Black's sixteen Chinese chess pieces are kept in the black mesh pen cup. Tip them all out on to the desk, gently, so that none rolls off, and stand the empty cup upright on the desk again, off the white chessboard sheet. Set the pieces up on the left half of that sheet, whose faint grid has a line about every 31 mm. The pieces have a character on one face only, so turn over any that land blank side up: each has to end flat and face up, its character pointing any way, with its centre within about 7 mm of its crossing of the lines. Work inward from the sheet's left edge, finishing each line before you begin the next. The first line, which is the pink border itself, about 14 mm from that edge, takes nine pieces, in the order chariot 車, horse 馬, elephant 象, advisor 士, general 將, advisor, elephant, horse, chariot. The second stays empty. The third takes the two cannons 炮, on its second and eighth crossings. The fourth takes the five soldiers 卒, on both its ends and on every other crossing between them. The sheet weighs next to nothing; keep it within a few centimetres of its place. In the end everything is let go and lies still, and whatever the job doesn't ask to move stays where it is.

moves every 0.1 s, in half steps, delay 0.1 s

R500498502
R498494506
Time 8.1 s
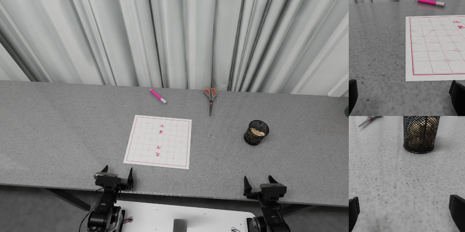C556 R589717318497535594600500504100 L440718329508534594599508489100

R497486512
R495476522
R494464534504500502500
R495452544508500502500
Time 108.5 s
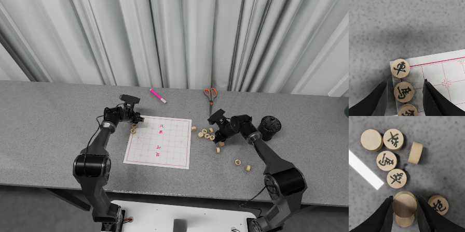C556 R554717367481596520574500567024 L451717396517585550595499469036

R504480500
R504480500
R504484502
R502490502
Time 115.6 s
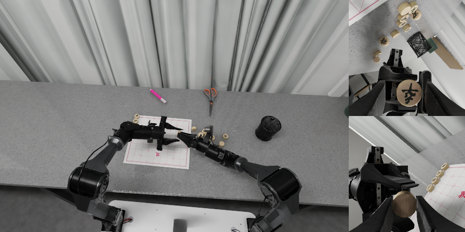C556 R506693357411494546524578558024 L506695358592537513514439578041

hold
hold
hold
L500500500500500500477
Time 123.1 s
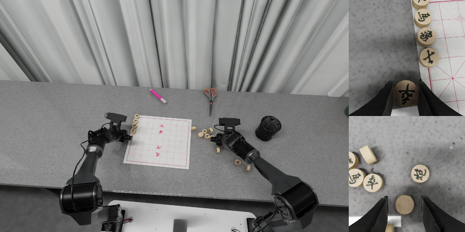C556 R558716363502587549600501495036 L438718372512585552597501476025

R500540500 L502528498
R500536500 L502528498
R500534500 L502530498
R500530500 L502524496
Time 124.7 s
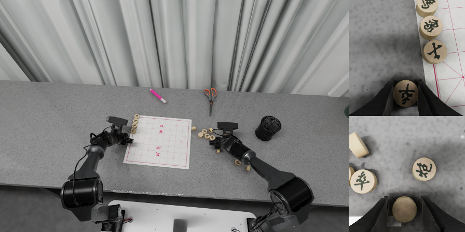C556 R559725363502588548600501494036 L438725371513585552597500476025

hold
hold
R500500500500502500483 L500500500500500500514
R500500500500502500483 L500500500500500500513
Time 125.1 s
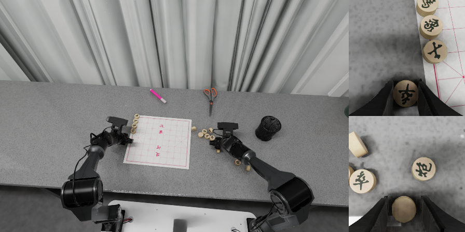C556 R559725363502588548600501494032 L438725371513585552597500476027

R500500500500500500491 L500500500500500500507
R500500500500500498494
R500500500500500498494
R498500500500500498494
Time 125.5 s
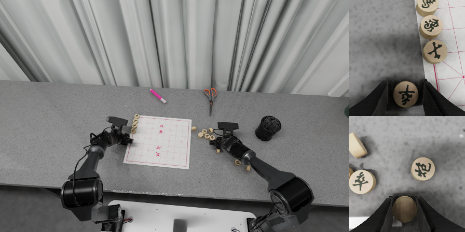C556 R559725363502588548600501493024 L438725371513585552597500476036

R498476498500500500504 L502466500
R498454498 L502432498
R498448498 L502436498
R496450498 L500456496
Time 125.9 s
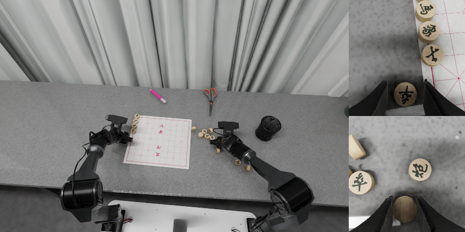C556 R559723363504588547600500493024 L438721372513585551597500476036

R496458498 L500482496
R496464498 L500488496
R496466498 L500486498
R496466498 L500488498
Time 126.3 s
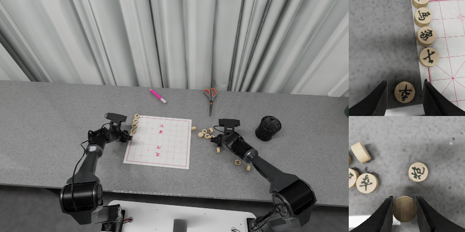C556 R559718363504588547600500493024 L438719371513585551597499476036

R496466498 L500490500
R496472500 L500492500
R496478500 L500496500
R496482500
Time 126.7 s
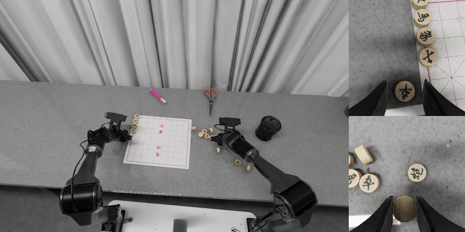C556 R559716363504588547600499493024 L438717371513585551597500476036

R496482500
R496482500
R496482500
R496486500
R498492500
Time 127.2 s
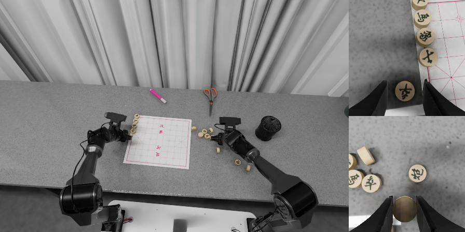C556 R559714363503588548600500493024 L438717371513585551597500476036

R498496500
hold
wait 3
R483502511508496508500 L518500497495494486505
R465502522515494515500 L536500494490486473505
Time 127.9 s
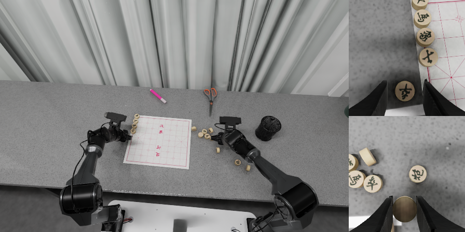C556 R559714363502588548600501493024 L438717371513585551597500476038

R452504529519494521500 L550500491486480463500
R446506529522494525500 L558500490483476457500
R445508525520494525500 L563500488481476457500
R443510525520492525500 L565500488479478455500
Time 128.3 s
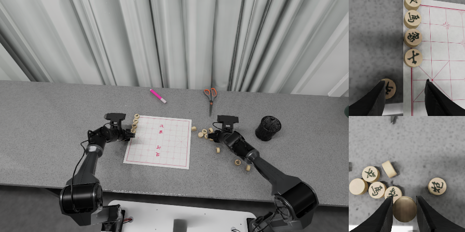C556 R552712367492582557599512497024 L444716370522585548598482488041

R443508523520492525500 L565498488477478455500
R443506521520490527500 L567498486477480455500
R443502519518490529500 L569498484475480455500
R441498516518490529500 L569498484473480456500
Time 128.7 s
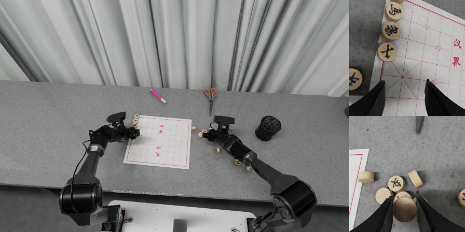C556 R544713370479573565597525503024 L453715369534583545592460503041

R441496512518490531500 L569496482471482454500
R440494510516490533500 L571492482469482454500
R432486506520486537500 L571488480469484454500
R424480503523484543500 L573486480467486454500
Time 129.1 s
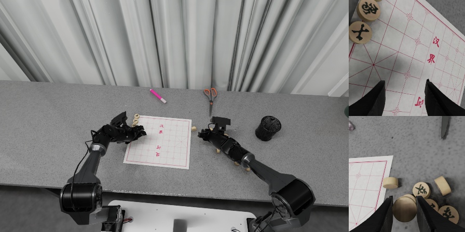C556 R536712372466564569592538510024 L462713367546579540580443520041

R428476498521484543500 L571484478467486454500
R436474496517486541500 L573482476465486454500
R441470492514486539500 L573480476463488454500
R445470489514486539500 L573476474463490452500
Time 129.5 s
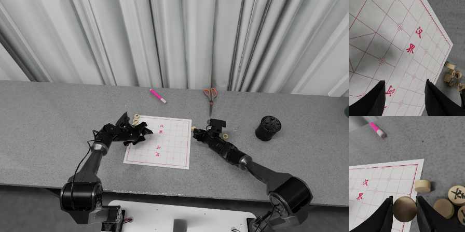C556 R526710372451549572582554520024 L470709366558573536563432537041

R447468485514486539500 L572474472461492452500
R449466481514486539500 L572470472461492452500
R453462479513486541500 L572466470461494452500
R457460479513486541500 L570462470459494452500
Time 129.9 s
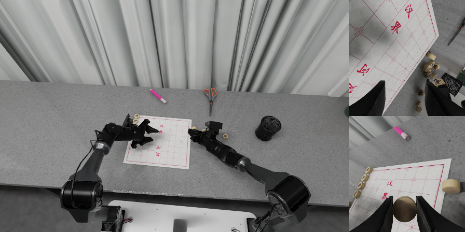C556 R519706369439536570571564529024 L479705363569565531544428553041

R460458476511486543500 L570458468459496452500
R462458474511486541500 L568456468457498453500
R466456470511486541500 L566454466457500451500
R468454470511484541500 L564452466457502453500
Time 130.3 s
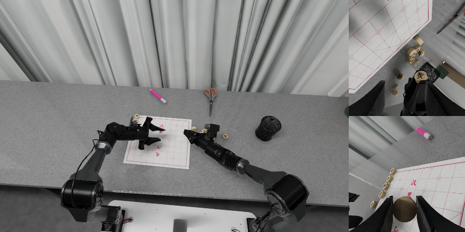C556 R514702366429522567557574535024 L486700361579555526526431568041

R479462477508488534500 L550462471468504462500
R483464479508490532500 L546462471470506466500
R487466479506492530500 L542462471470506466500
R487466481506492528500 L542462471470508466500
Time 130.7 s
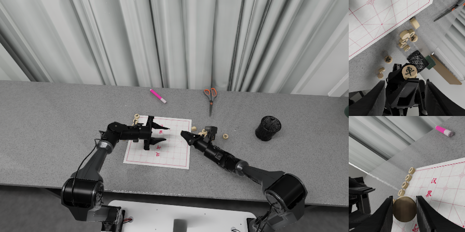C556 R510699362423511563545580541024 L492696359585547522514438577041

R491468485506494526500 L538466474474508470500
R493468484505494524500 L535474476480508475500
R495470484505494524500 L531480478487510481500
R495470484506494526500 L531484480489510483500
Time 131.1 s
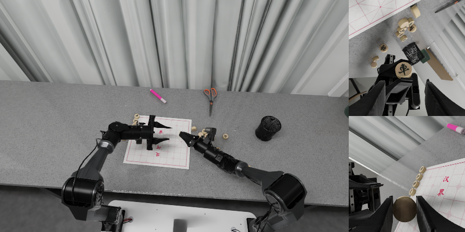C556 R508697360421505561538582543024 L495693358589542520508444582041

R495470484506494526500 L529488482489510483500
R495470482505492524500 L529488484489508485500
R497474486503494522500 L525488486491508485500
R500478492503496518500 L523486487491508485500
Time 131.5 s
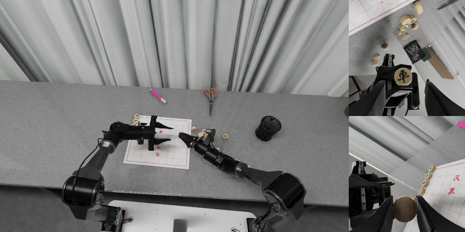C556 R507695358419499558531584545024 L496693358589541518509444583041

R500480496503498514500 L519486487491506485500
R502482498503500514500 L519486487493506484500
R502482498505500514500 L519486485493508486500
R502482498505500512500 L519486485493508486500
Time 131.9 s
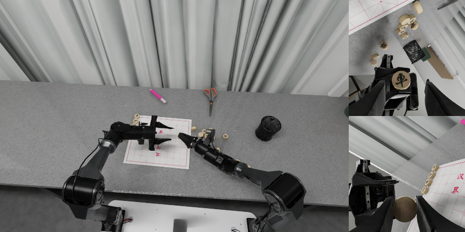C556 R507694357418497557528585545024 L497693358589541519508445583041

R504484500503500512500 L515488485493508488500
R504488500502502508500 L511492487495506490500
R502492500 L505494490498504494500
L502498494
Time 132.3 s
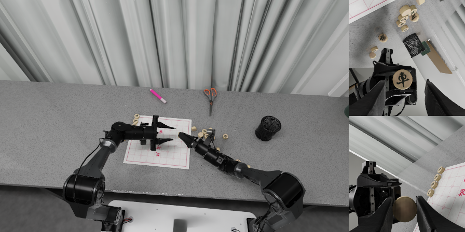C556 R507692357418493557524585546024 L499691357592536516507446584041

L500502496
L500502496
hold
hold
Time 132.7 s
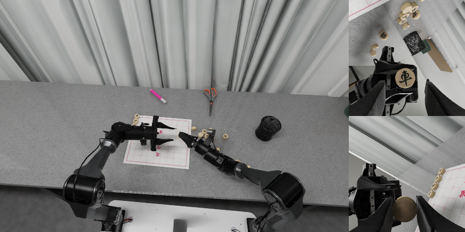C556 R507692357418492557524585546024 L499691356592536515507446584041

hold
hold
L516504503
L546514505
L559518508500500500500
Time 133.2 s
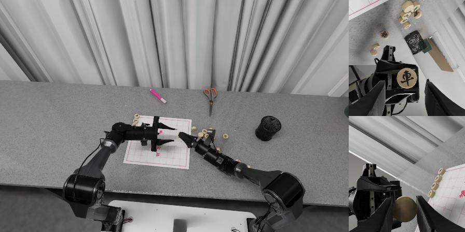C556 R507692357418492557524585546024 L501692355593535514508447584041

L539516514
L515506515
L503498512
L501494510
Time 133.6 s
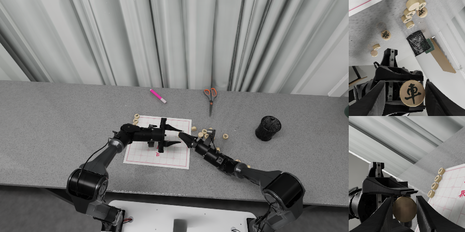C556 R507692357418492557524585546024 L507695355593535512508448585041

L500494508
L500496508
L498498504
hold
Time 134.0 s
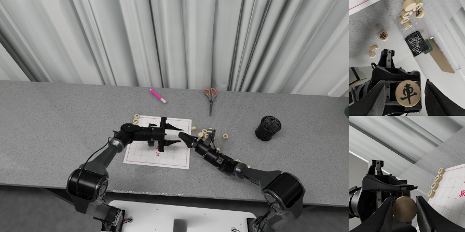C556 R507692357418492557524585546024 L507694356592536514508447585041

hold
hold
L500500500500500502477
L500500500500500502477
L500500500500500500490
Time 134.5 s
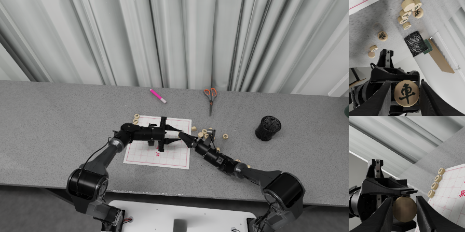C556 R507692357418492557524585546024 L507694357592536514507447584027

L500500498498500500494
L500502498498500500494
L500500498498500500494
L500500498500500500504
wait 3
R500500500500500500514
R500500500500500500512
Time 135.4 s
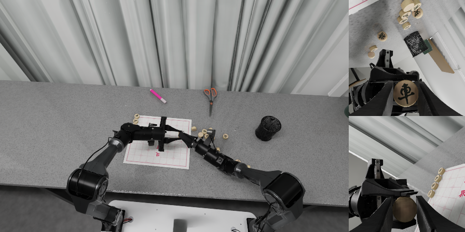C556 R507692357418492557524585546027 L507694357592536514507447584025

R500500500500500500507
hold
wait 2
R510502493 L488498499
R519504487 L478492497
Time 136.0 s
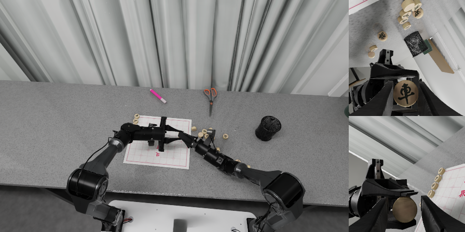C556 R507692357418492557524585546035 L507694357592536514507447585025

R505512490497498490500 L465504492513502511500
R490512499497496480500 L457516487523506521500
R482520507496496472500 L453526483532508528500
R479524511496496468500 L449532485536508532500
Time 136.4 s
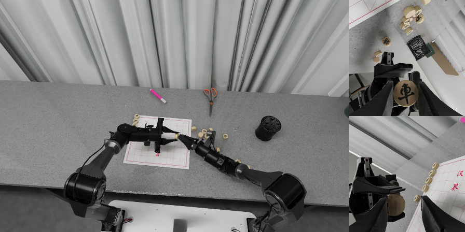C556 R507696356418499557530585544035 L502695355590541515513442580025

R479524511496496468500 L447534491538508534500
R483524513496498468500 L446536495538508536500
R487528517496500468500 L444536497538508536500
R491530519496502466500 L442538498536508538500
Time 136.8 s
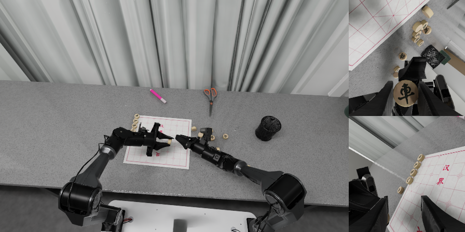C556 R505700358418515555544579543035 L495700352583552519529431566025

R495532522496504466500 L442536500536508538500
R499534524496506466500 L440536502536508538500
R506532526496508466500 L438536504536508540500
R510532527496510466500 L436536504536510540500
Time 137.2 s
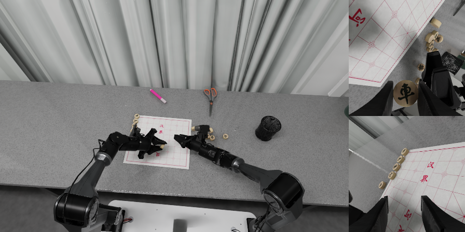C556 R504705361423531556558570541035 L487704349574563524546426550025

R514528529498512466500 L434536506537510542500
R518526529500512466500 L434534506535510542500
R522524531500514466500 L432532508535510542500
R526522532502514466500 L430532510535510542500
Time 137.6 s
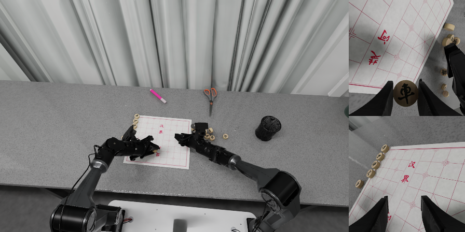C556 R505709365432544559571559538035 L478708346564571530564430532025

R534520540504518460500 L430530510535512544500
R543518547505522456500 L431528512535512546500
R547514545505524456500 L429526512533512546500
R549508541508522459500 L427526514533512546500
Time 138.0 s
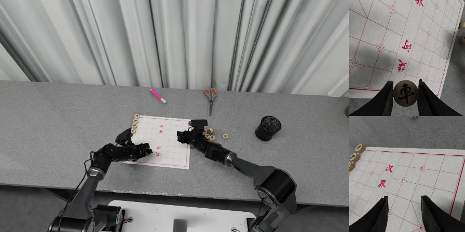C556 R509713371446555564584544532035 L470711344552577536579440514025

R548502537508522463500 L427524514531514548500
R550498537508522465500 L427520514531514548500
R552494537508524467500 L427518514531514548500
R556492537510524467500 L427516516531514548500
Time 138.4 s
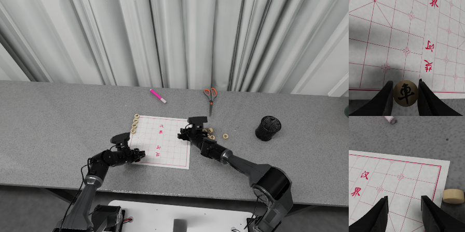C556 R514714376461560570592529526035 L461714342540581542590457498025

R548490527508520473500 L443512519524508537500
R548486525508520473500 L447508521522508535500
R546484525509520475500 L447506521522506535500
R548484525510520473500 L447506523522508535500
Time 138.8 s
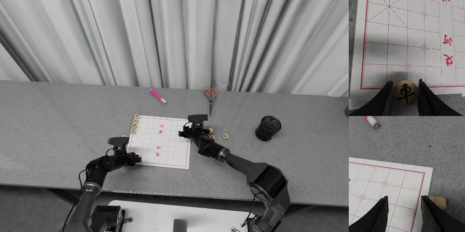C556 R517714379472562573596520519035 L455716340531582547595472486025

R543484521511516477500 L455504525518504529500
R543484519509516479500 L457502525516502527500
R543482517509516479500 L459500525516502525500
R545482519509518479500 L457500525518502525500
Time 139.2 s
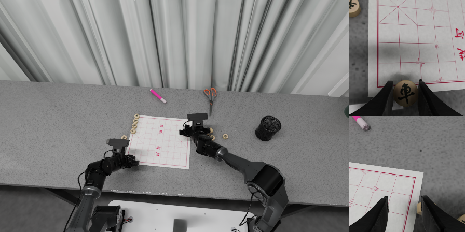C556 R519714381479563575598513516035 L452717340525583550597483480025

R545482519511518477500 L460500527518504527500
R545480519511518477500 L458498527518504527500
R543480517511516479500 L462498526517502523500
R539478514509514483500 L468496528515502519500
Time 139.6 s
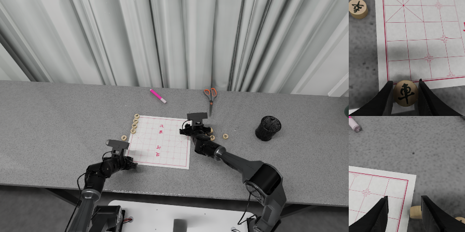C556 R521715383485563576599508513035 L449718339520583552597491476025

R537478512509512485500 L474496530513500515500
R537478510509512487500 L476494530511498513500
R535478510507512488500 L476494530511496511500
R535480510507512488500 L476494532511496511500
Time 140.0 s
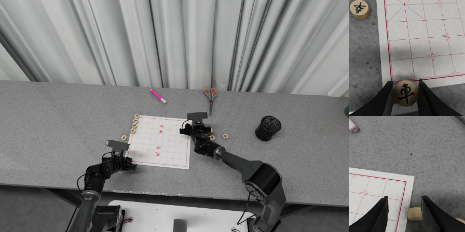C556 R522714383486562577599507512035 L448718339519583553597494474025

R531482508507510488500 L480494527511496509500
R524486505506508492500 L485494521508496506500
R516488503504506496500 L491496515506498502500
R510492501 L496498508
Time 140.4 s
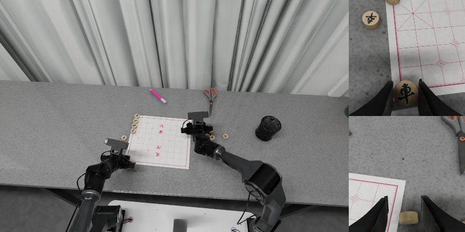C556 R524713384492561579600502509036 L445717341515581557597499476025

R506492500 L500498504
R502494500
R502496500
hold
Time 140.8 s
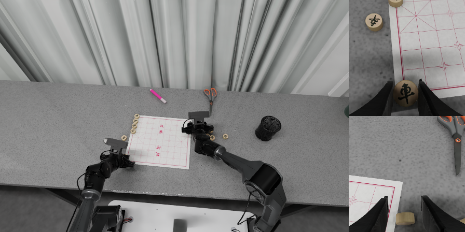C556 R525712384493561579600502508036 L445717342514580558597500476025

hold
hold
hold
R498518500496498498500
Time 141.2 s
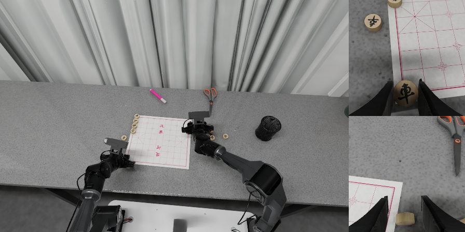C556 R525712384493560579600502508036 L445717342515580558597500476025

R498536500494498498500
R498534500494498498500
R500546500492498498500 L500514500
R500552500492498496500 L500524500
R502550500492498496500 L500528498
R504546502492498496500 L502528496
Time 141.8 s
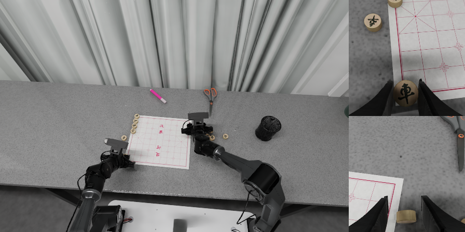C556 R525715384493562578600501508036 L445718343515580558597500476025

R504542502492498498500 L502526498
R504542500492498498500 L502524498
R504538500492500498500 L502520496
R506538500492500498500 L502518496
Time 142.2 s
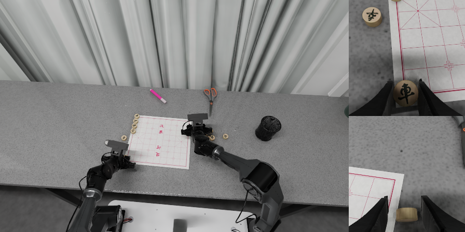C556 R525718384492563577600501509036 L445721343515580559597500476025

R506538500492500498500 L502520496
R506534500494500498500 L502518496
R506532498494500498500 L502514496
R506530498494500498500 L502512494
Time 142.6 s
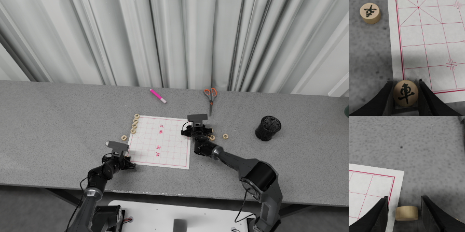C556 R525720384492564576600501510036 L445723343515580559597500476025

R506528500494500498500 L502510494
R504526500 L502510494
R506526500 L502508494
R506524500 L502508494
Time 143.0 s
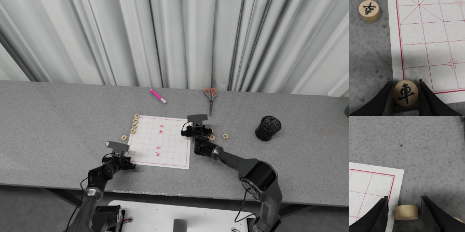C556 R525721384492564576600501510036 L445724343515580558597499476025

R506524500 L502508494
R504520498 L502508494
R502514498 L502506496
R502508498 L502504498
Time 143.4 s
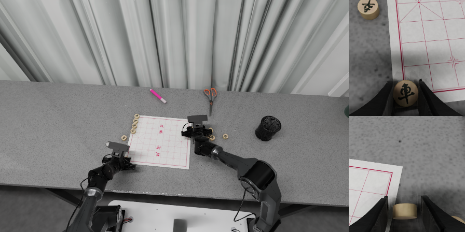C556 R525723384492566575600501510036 L445725342515580558597499476025

hold
hold
hold
R500500500500500500483 L502500498498500502514
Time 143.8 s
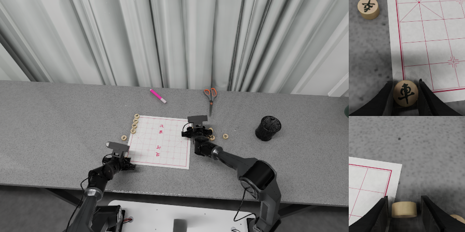C556 R525724384492566575600501510036 L445725342515580558597499476025

R500498500500500500483 L502500498498500502513
R500500500500500500491 L500502498498500500507
R500500500500500500494
R500498500500500500494
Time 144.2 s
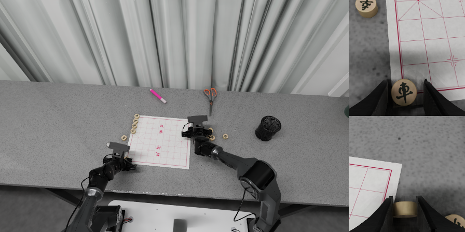C556 R525724384492566575600501509025 L445725342515581557597500476036

R500498500500500500494
R500476500500500500504 L498464500
R500452500 L500430500
R500446500 L498436500
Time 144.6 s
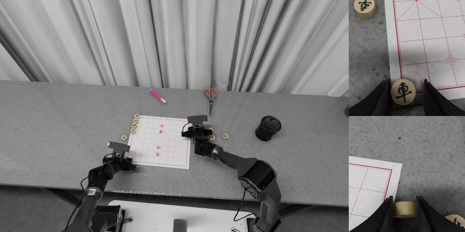C556 R525724384492567574600501510025 L446723342515581556597499475036

R500444502 L496462498
R500450504 L498484498
R500458504 L498490500
R498458504 L498488502
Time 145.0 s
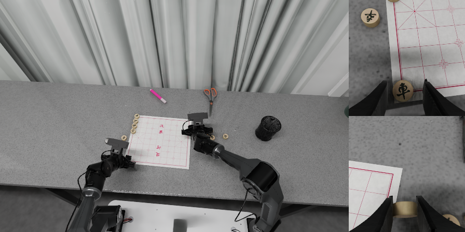C556 R526719383493568573600500509025 L445718342515582555597499475036

R498458504506498502500 L498488502
R496456504506498502500 L500490502
R496462504506498502500 L500494500
R496470504
